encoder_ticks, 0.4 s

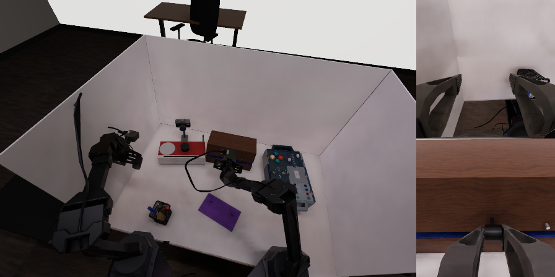R joints 37 34 18 76 -42 -45, 505 -73 116, 86 -13 -49, -15 -99 0, 18. L joints 18 -6 20 -3 71 30, 325 390 255, 9 -2 -100, -19 -98 0, 69. Camera -66 26 987, 63 3 -78, 9 -100 3
2472,2437,2249,2909,1573,1542,18,2255,1978,2276,2013,2855,2394,69

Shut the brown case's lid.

2479,2469,2263,2880,1550,1593,0,2255,1978,2276,2013,2855,2394,69
